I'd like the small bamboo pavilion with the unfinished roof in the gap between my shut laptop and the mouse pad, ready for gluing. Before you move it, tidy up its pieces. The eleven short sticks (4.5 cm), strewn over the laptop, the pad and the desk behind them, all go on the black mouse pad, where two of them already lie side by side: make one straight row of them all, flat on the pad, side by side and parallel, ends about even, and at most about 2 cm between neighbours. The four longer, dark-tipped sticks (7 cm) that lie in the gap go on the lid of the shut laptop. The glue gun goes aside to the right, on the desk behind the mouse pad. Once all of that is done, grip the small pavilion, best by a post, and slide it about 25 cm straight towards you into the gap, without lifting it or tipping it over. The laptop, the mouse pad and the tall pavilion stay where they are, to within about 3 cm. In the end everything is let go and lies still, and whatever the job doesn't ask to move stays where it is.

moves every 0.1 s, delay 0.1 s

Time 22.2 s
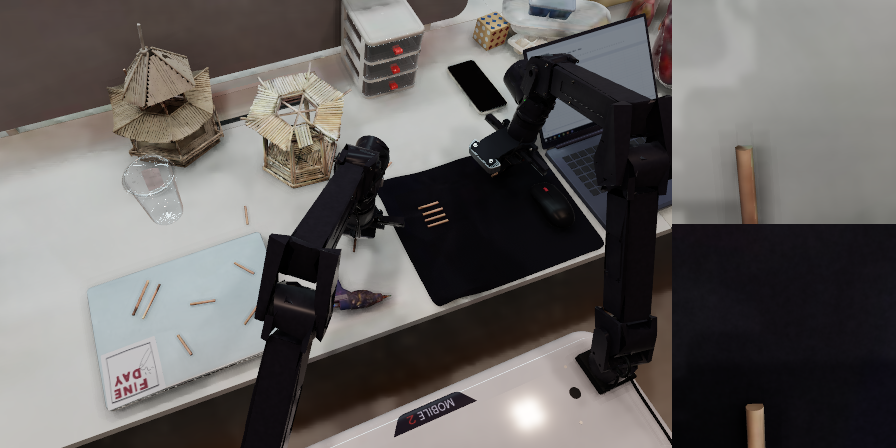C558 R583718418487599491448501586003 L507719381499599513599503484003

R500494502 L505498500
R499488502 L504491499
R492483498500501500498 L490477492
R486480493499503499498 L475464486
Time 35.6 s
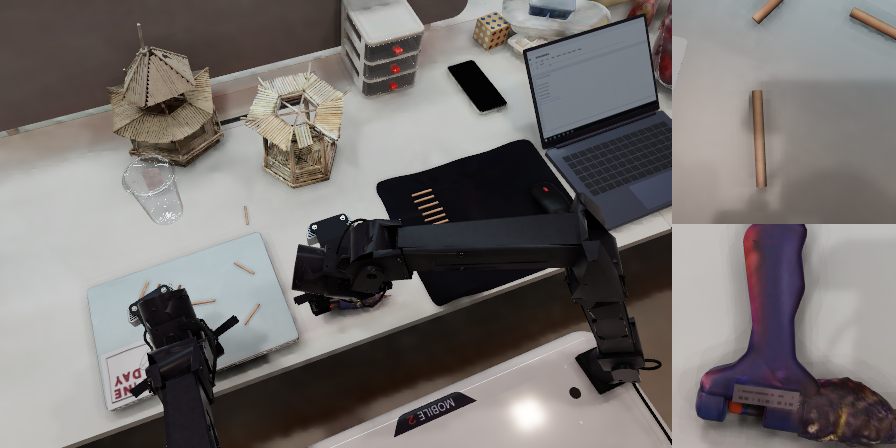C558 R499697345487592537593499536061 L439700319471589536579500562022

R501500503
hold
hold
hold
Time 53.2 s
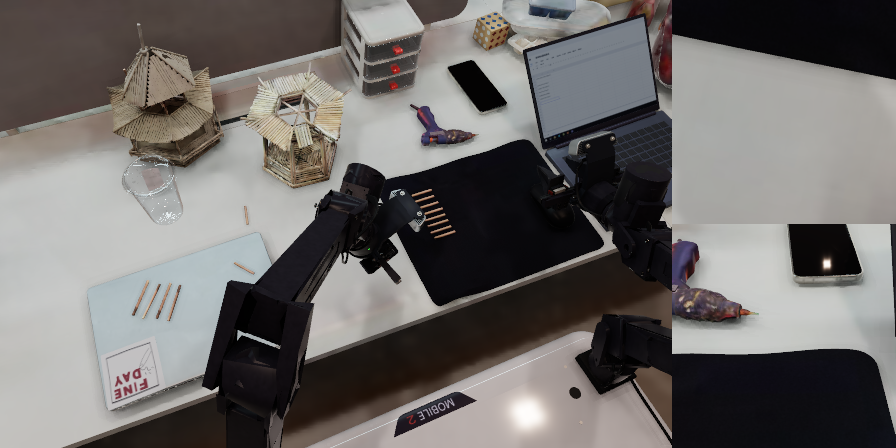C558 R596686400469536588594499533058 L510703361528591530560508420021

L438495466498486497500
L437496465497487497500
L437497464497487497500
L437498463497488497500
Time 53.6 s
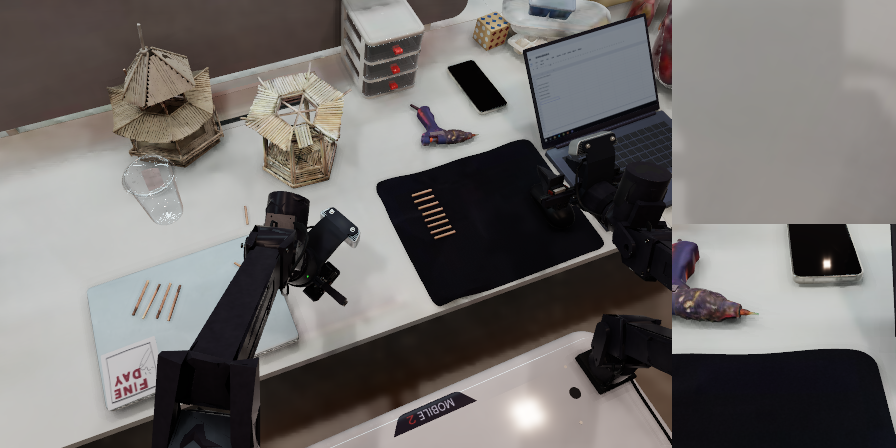C558 R596686400469536588594499533058 L485701349524591534575504434021

L438499462496490497500
L445499465497492498500
L453499467497494498500
L469499476498497498500
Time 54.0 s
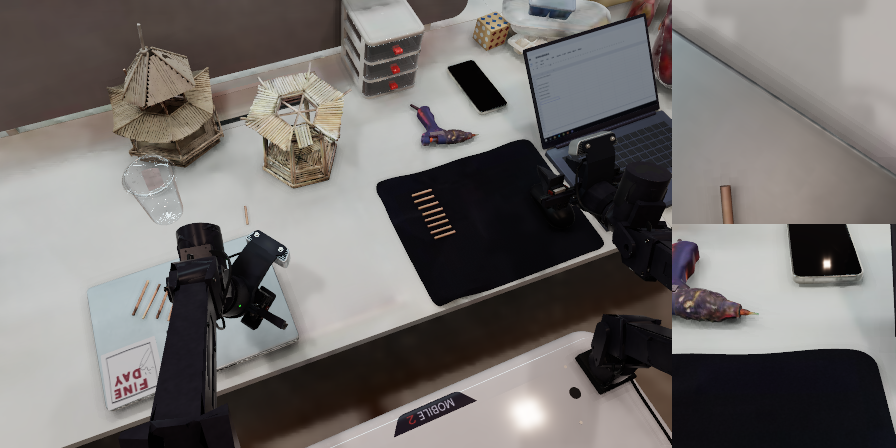C558 R596686400469536588594499533058 L464700338521592534584502445021

L482500484
L495500491
L501500495
L504500497
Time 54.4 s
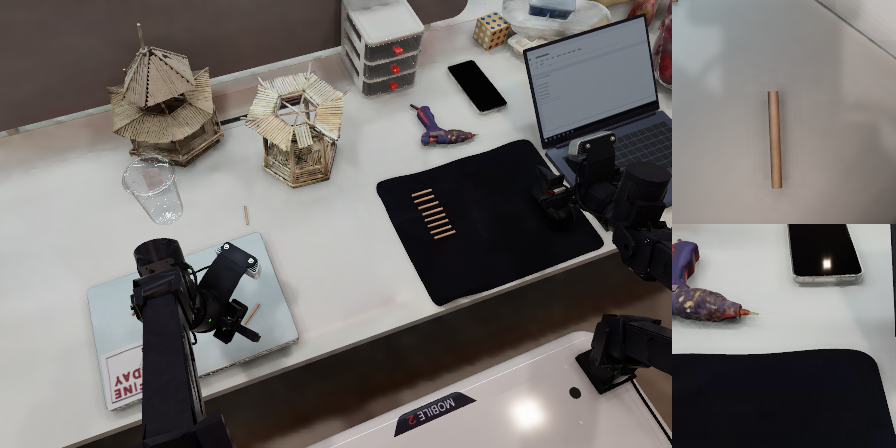C558 R596686400469536588594499533058 L456700334520592534585501447021

L504500497
L503500497
L504500497
L503501498
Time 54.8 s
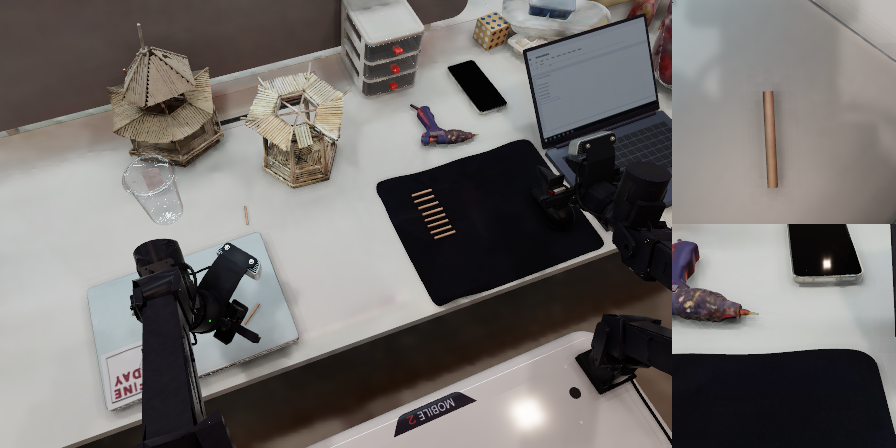C558 R596686400469536588594499533058 L457700333521592534585500447021

hold
hold
hold
L504510506499499500500
L508519511499497500500
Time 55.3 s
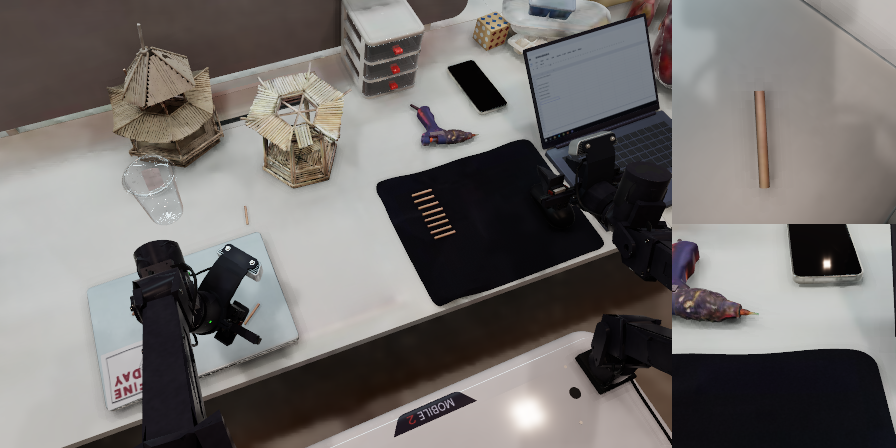C558 R596686400469536588594499533058 L458700333522592533584499446021

L508527516500496500500
L506528519501495501500
L503523516501496501500
L500516512501497502500
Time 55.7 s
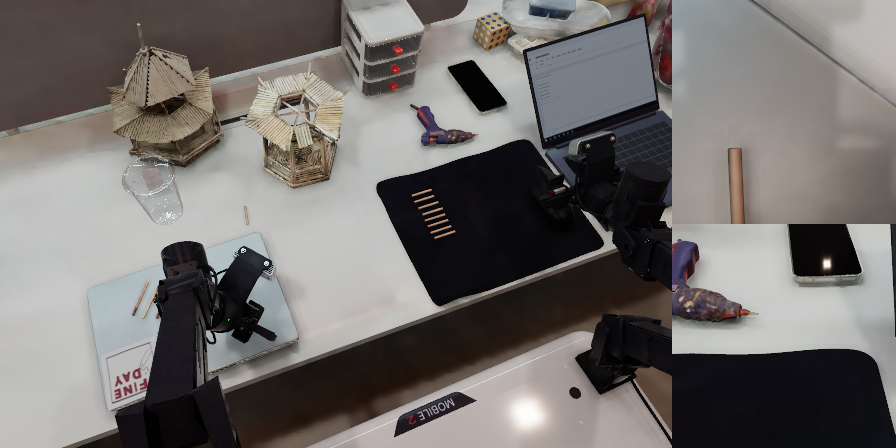C558 R596686400469536588594499533058 L462711338523592532586497448021

L498508507501498502479
L497504504501499502479
L497502503501499501491
L497502502
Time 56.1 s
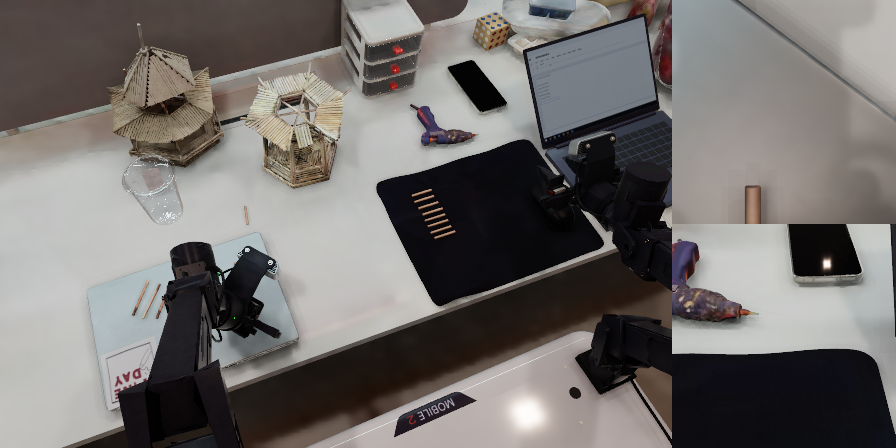C558 R596686400469536588594499533058 L462713339522592533586498449003

L497494500
L497487499
L515479505500503501498
L533474512500506501498
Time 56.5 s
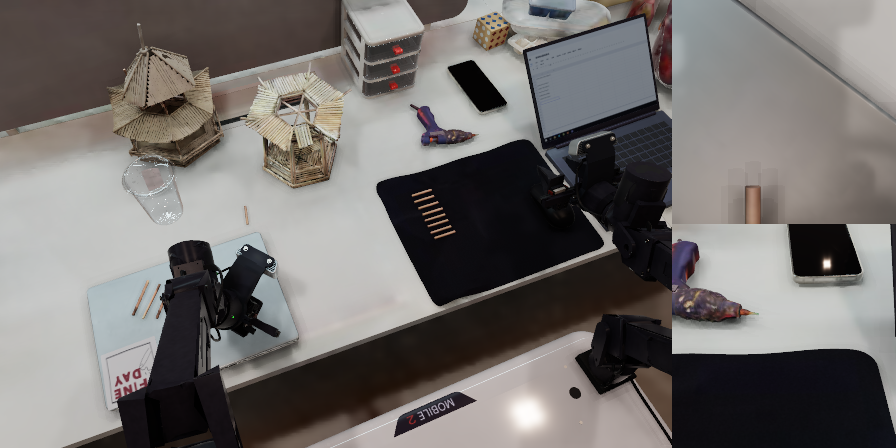C558 R596686400469536588594499533058 L463710340522592534586498449003

L553481520499510501498
L562490524499511501498
L567499527499513500498
L566501529500513501498
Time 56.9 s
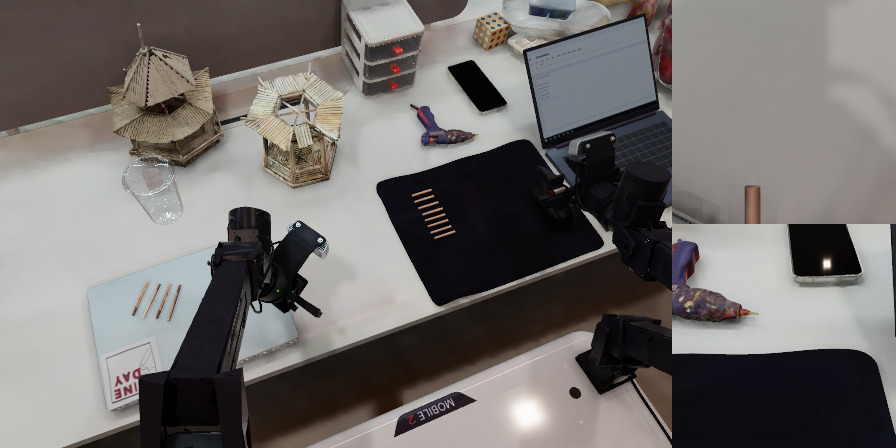C558 R596686400469536588594499533058 L484704347527592529576499435003

L566501532501514501498
L567501533501515501498
L567501532500516501498
L566502530500516501498
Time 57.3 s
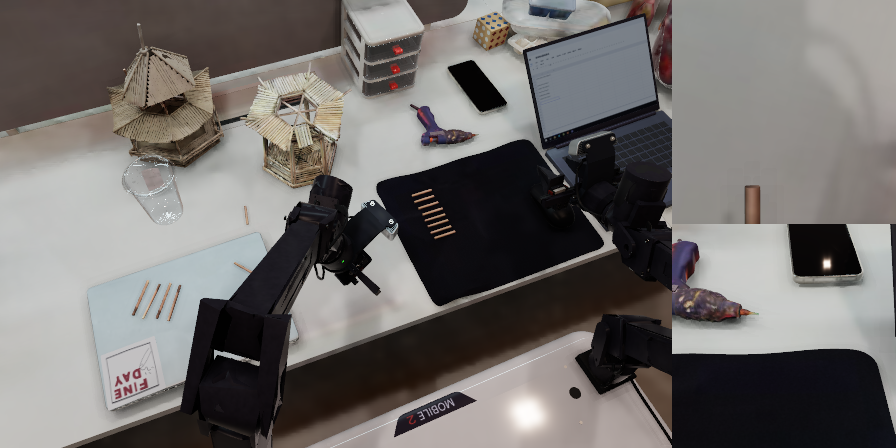C558 R596686400469536588594499533058 L511705358532592523561498421003

L566503528500515501498
L567503528500515501498
L561502525500513501498
L554502521499511501498
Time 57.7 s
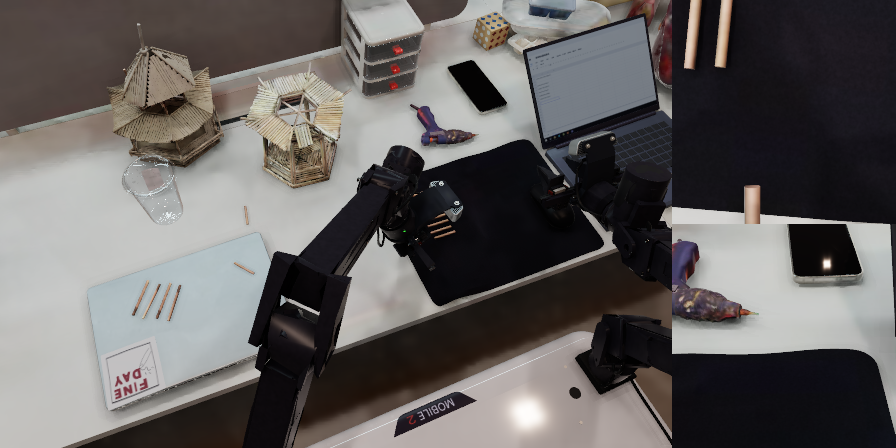C558 R596686400469536588594499533058 L537707370536592517544499410003

L536501513499507501498
L522502507499504501498
L509499503
L503499501
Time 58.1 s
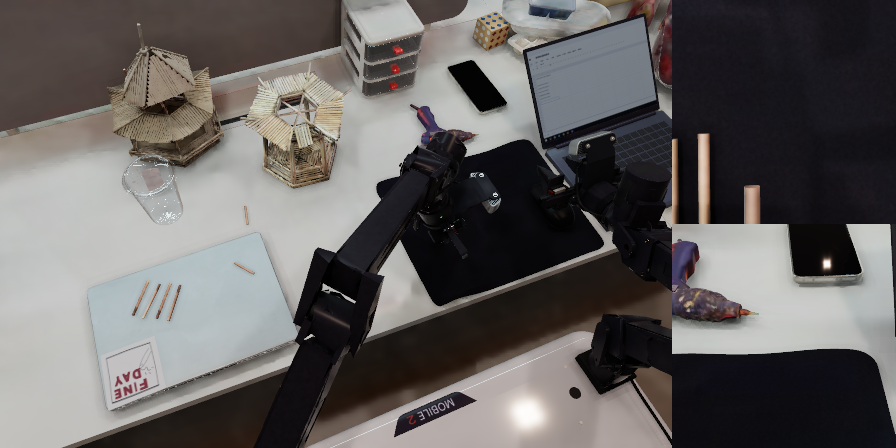C558 R596686400469536588594499533058 L551708375537592513536499407003

hold
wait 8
L500507503
L500516505
L502523507
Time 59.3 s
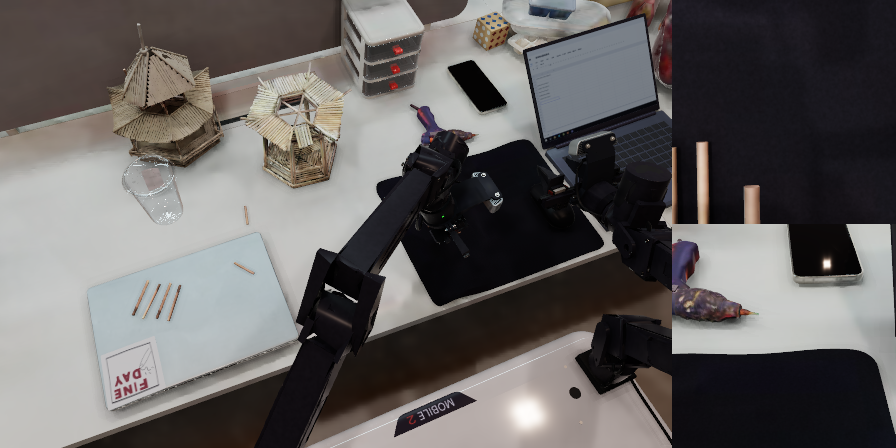C558 R596686400469536588594499533058 L551709376537592513535499406003

L502527508
L503521506
L504514504
L502507502500501499514
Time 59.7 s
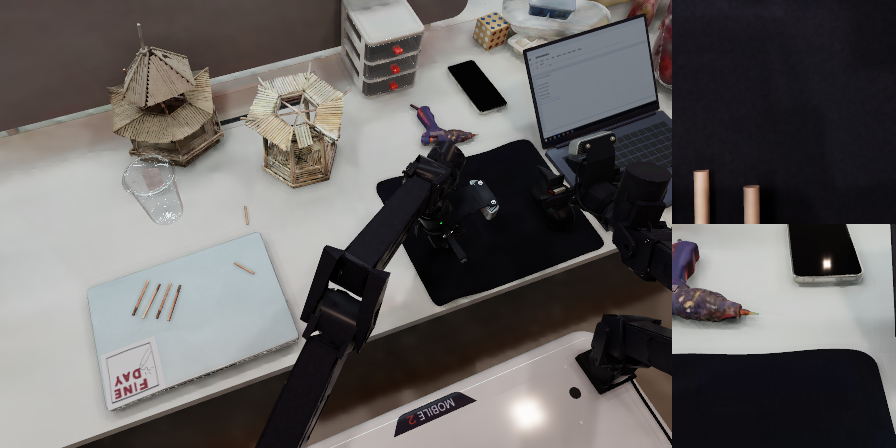C558 R596686400469536588594499533058 L552717377536592512535498406003

L501504502500501500508
L502502501500501499505
L500503500
L501498500501500499500
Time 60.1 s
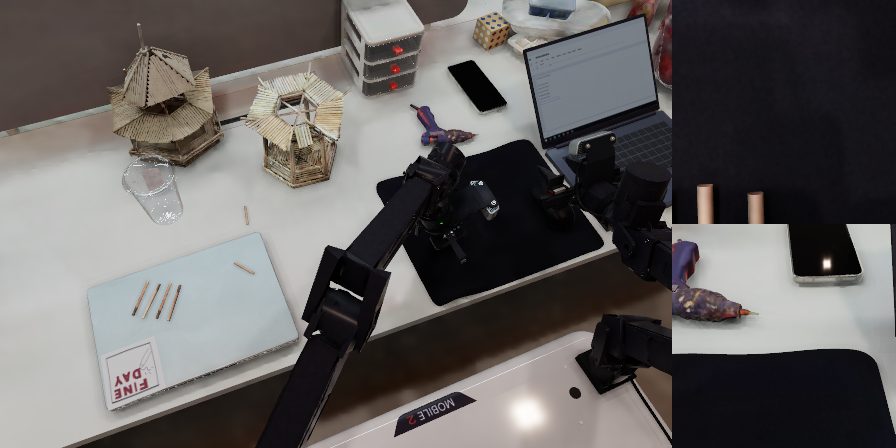C558 R596686400469536588594499533058 L552718378537592512534499406011

L501492501
L501482503503500498500
L502472504505499497500
L488467501505503499500
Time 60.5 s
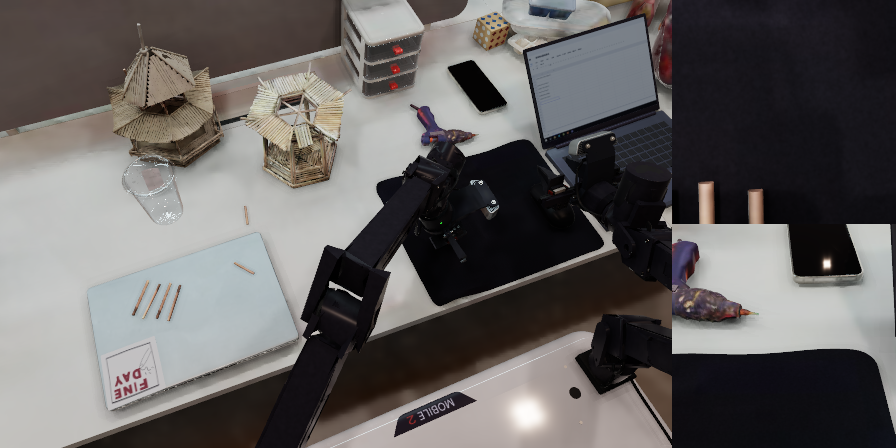C558 R596686400469536588594499533058 L553714378538591514534500406011

L474467498503506501500
L450479492502511504500
L434488487501514505500
L428492487502518505507
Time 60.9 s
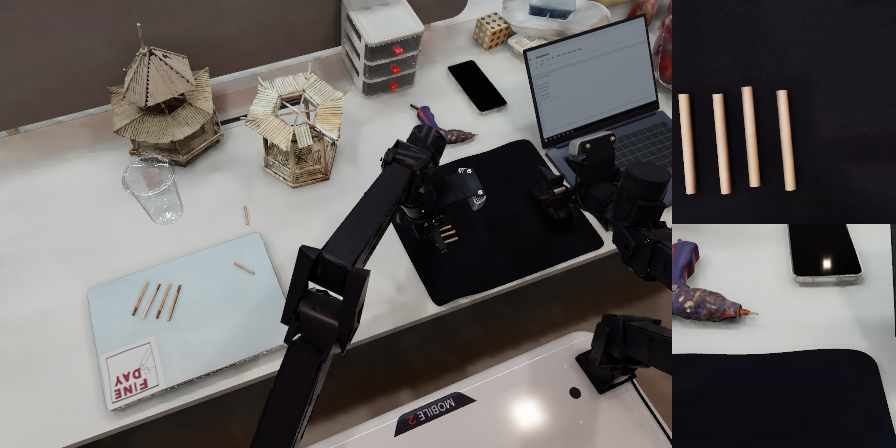C558 R596686400469536588594499533058 L540705377537592514526504404011

L430493487503520505507
L431495485503522506508
L432496484503522506505
L431496484503523506500
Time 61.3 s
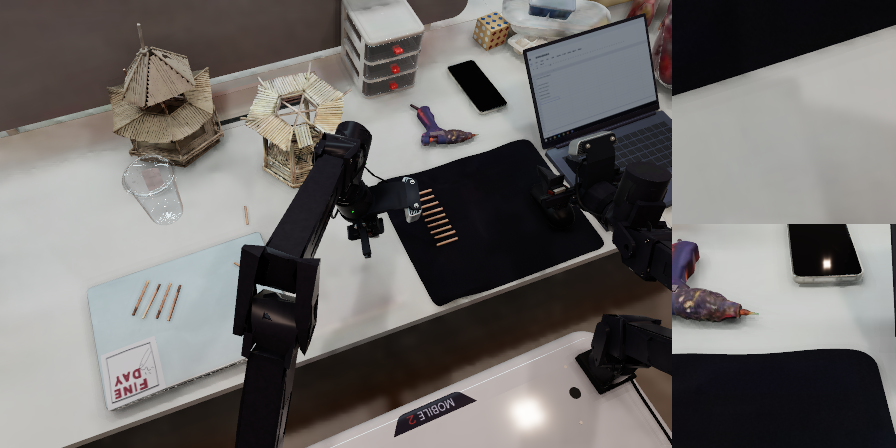C558 R596686400469536588594499533058 L512703373533594509504508400020

L430496484502523506500
L430496483502523506500
L429496482502522507500
L429496482502521507500
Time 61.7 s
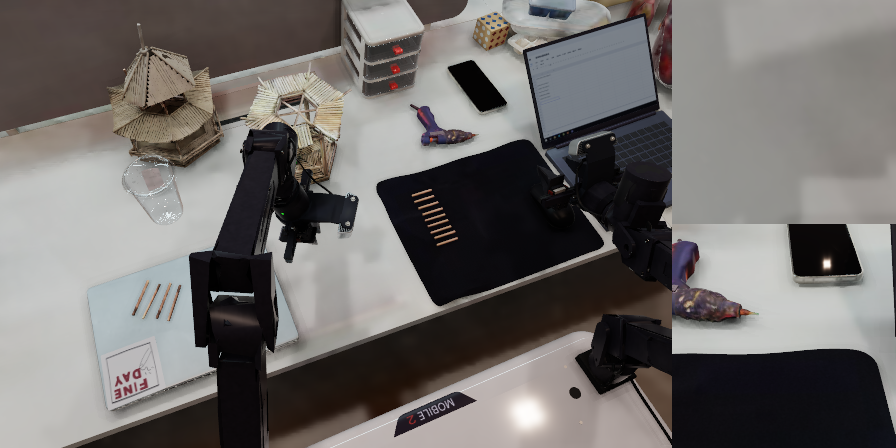C558 R596686400469536588594499533058 L481701368528596504475511404021

L429497483502521507500
L437497485501518506500
L444497486500515505500
L463500489499511503500
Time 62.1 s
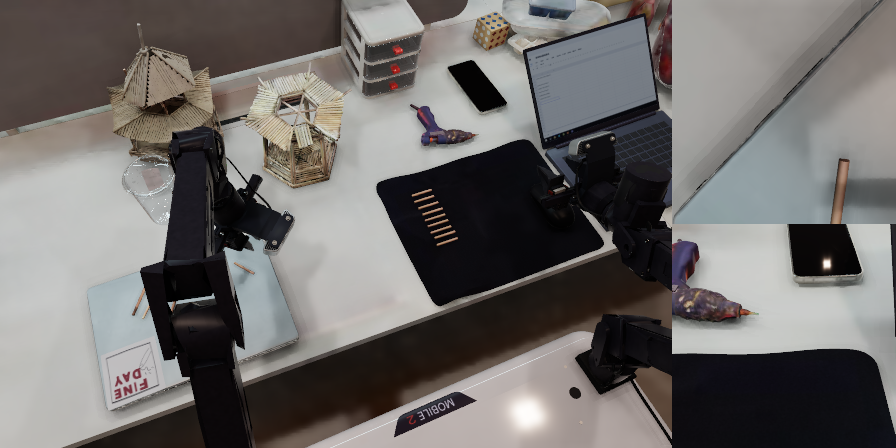C558 R596686400469536588594499533058 L456699365522597503455513412021

L476502490498507501500
L491502494498504500500
L498501496
L500502496
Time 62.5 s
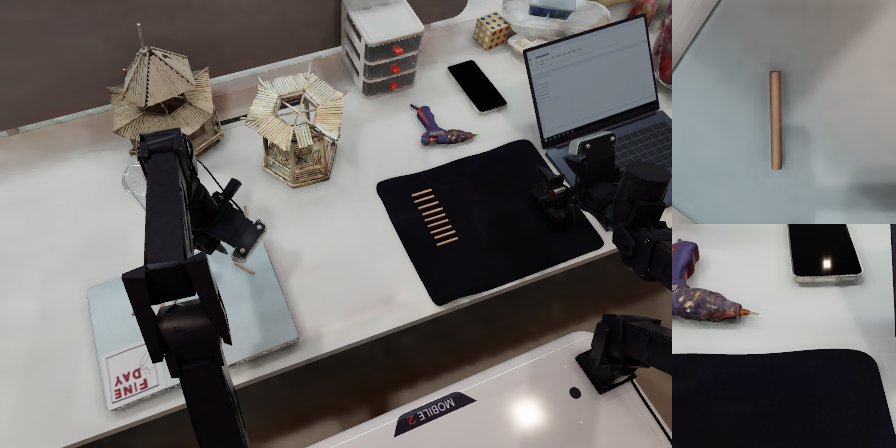C558 R596686400469536588594499533058 L450699364521598502450513414021

L500502496
L501502496
L500502496
L500502497
L500501498
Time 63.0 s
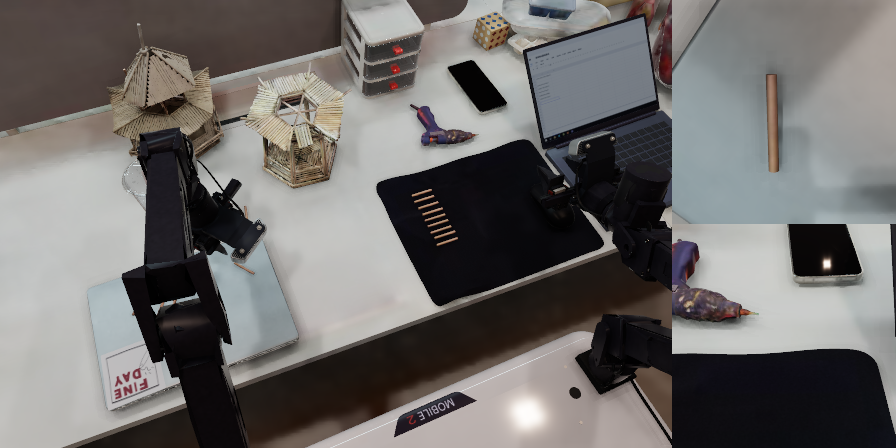C558 R596686400469536588594499533058 L450700363521598501450512414021

hold
hold
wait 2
L504511497498501495500
L509521495495501491500
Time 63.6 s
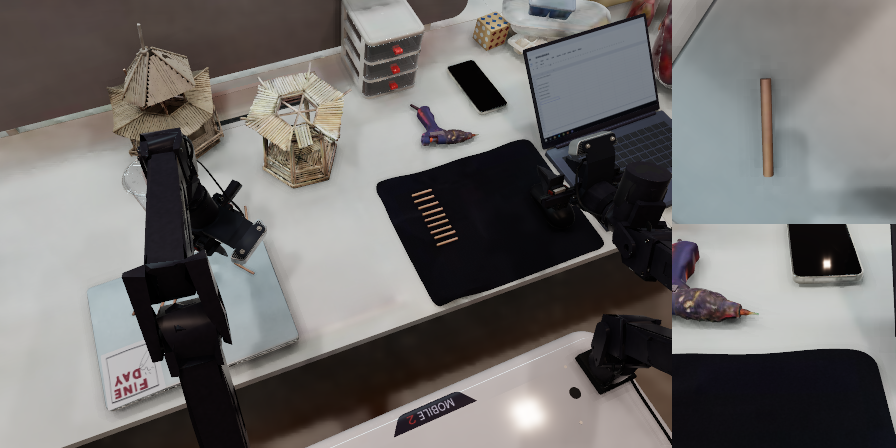C558 R596686400469536588594499533058 L450700362522597499449511414021

L514529495494502488500
L516530496495502488500
L513523498498501492500
L509516500500501496500
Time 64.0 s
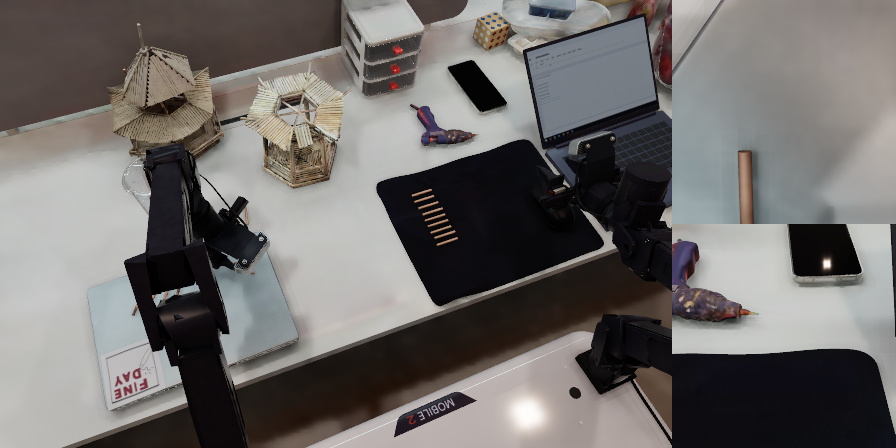C558 R596686400469536588594499533058 L455712359534594490450510414021

L505507502501500499479
L504503503501500499479
L503502503501500499491
L502502500
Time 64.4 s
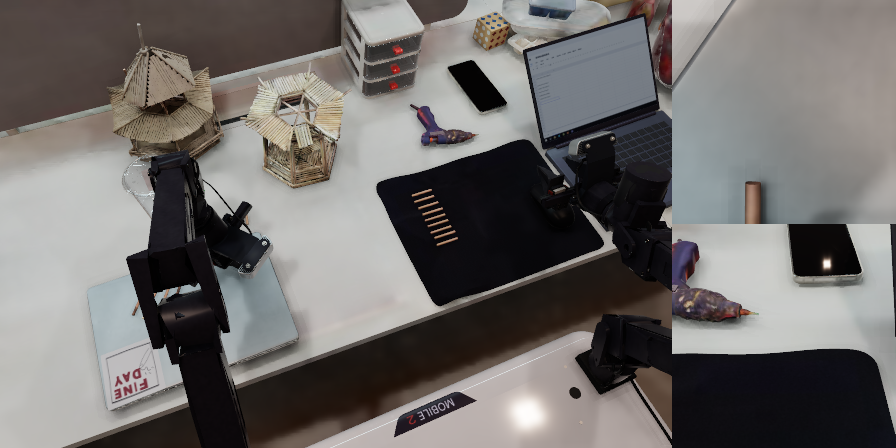C558 R596686400469536588594499533058 L456713360535593492450511414003

L501495501
L500487501
L519478503500496500498
L537474504500491500498
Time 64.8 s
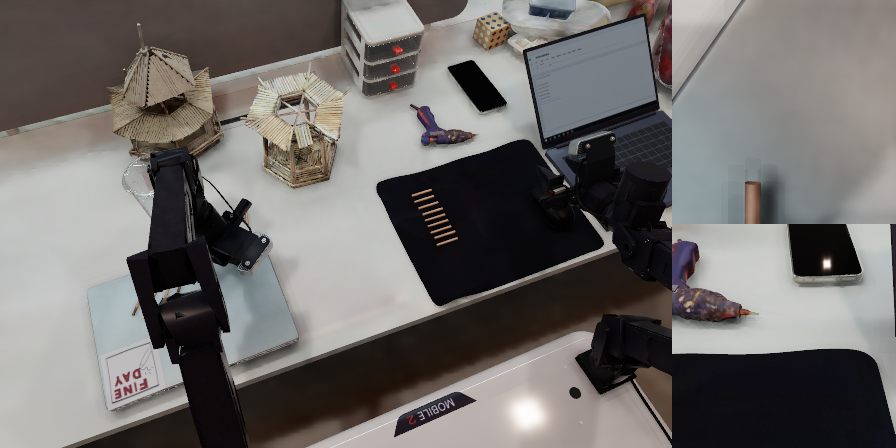C558 R596686400469536588594499533058 L457710360535593492451511414003

L561478508500485499498
L573486511501481499498
L577494513501477498498
L577497514502475498498
